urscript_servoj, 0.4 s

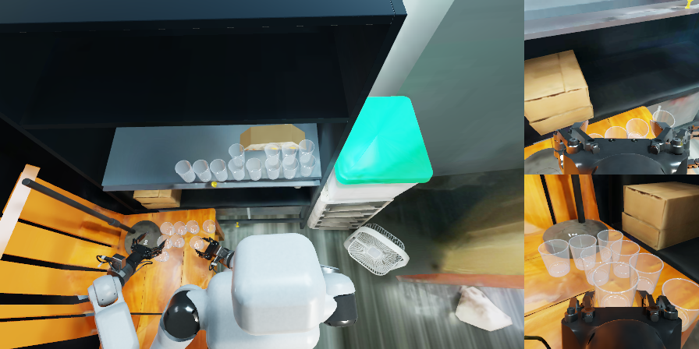R joints -50 81 -45 88 19 -23 15, 291 300 71, 43 74 -51, 87 -50 0, 54. L joints 114 -60 -83 -114 -28 23 54, 297 440 250, 74 -33 -58, -39 -92 1, 88. Camera -3 -12 1447, 43 -1 -90, -6 -100 -1
servoj([-0.8717, 1.4162, -0.7839, 1.5396, 0.3313, -0.3978, 0.2543]) # right
rq_move(98) # right
servoj([1.9843, -1.0559, -1.4429, -1.9967, -0.4800, 0.3950, 0.9478]) # left
rq_move(0) # left

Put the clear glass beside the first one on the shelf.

servoj([-0.9736, 1.2780, -0.6902, 1.7223, 0.3996, -0.3884, 0.4665]) # right
rq_move(132) # right
